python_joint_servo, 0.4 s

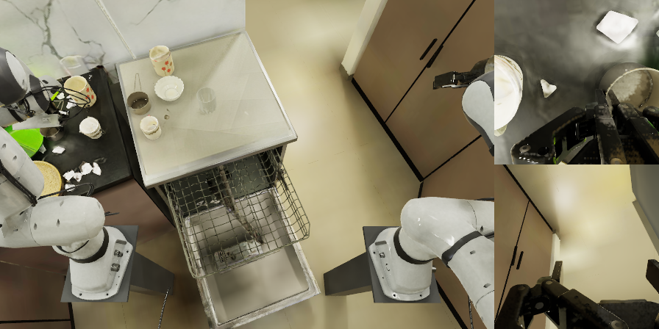R joints -5 -62 -6 -161 0 128 -10, 354 -521 380, 48 2 -88, 0 100 3, 88. L joints 4 16 21 -141 -7 156 19, 431 704 37, -1 6 -100, -17 98 6, 7. Camera -191 17 1051, 42 0 -91, 0 -100 0
right.servo_j([-0.083, -1.079, -0.096, -2.813, 0.006, 2.230, -0.179])
right.gripper.move(0.088)
left.servo_j([0.077, 0.277, 0.367, -2.453, -0.116, 2.727, 0.327])
left.gripper.move(0.007)

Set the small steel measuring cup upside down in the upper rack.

right.servo_j([0.105, -0.821, -0.073, -2.762, 0.194, 2.379, -0.114])
left.servo_j([0.014, -0.013, 0.422, -2.427, 0.005, 2.386, 0.189])
left.gripper.move(0.000)
